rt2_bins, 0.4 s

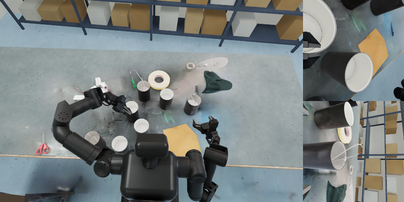R 359 -325 196, 92 27 -29, 27 -96 -2, 107. L 381 171 159, -24 -66 -71, -94 33 1, 10. Camera -139 -14 1281, 49 2 -87, 5 -100 0

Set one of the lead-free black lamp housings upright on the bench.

0 139 145 128 120 134 151 123 128 128 128 127 127 127 186
